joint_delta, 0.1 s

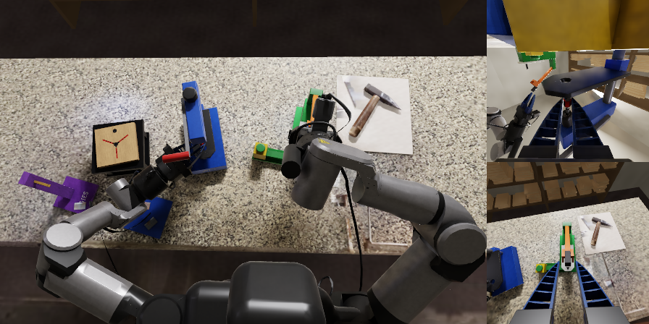R joints -120 -65 71 -106 -84 94 -9, 470 -142 289, 63 -12 -76, -19 -98 0, 31. L joints 99 134 64 -101 -108 53 78, 480 184 142, 66 -75 0, 75 66 -2, 15. Camera 147 1 1083, 28 5 -96, 2 -100 -4

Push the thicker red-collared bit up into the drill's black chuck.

R500500500500500500500501 L490490502490498491496485
